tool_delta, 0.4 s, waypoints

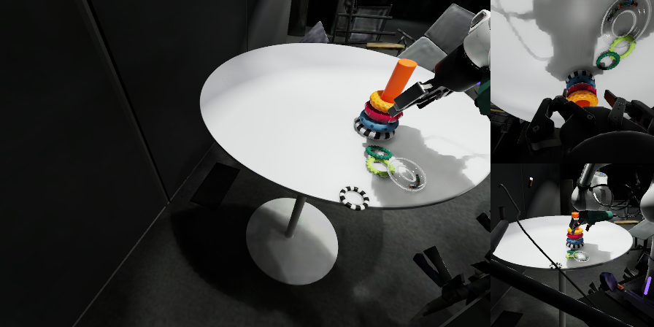R 387 325 485, -17 91 38, -92 0 -39, 88. Camera 423, 0 73 68, 100 -1 0

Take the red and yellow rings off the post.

R504499542500500500500
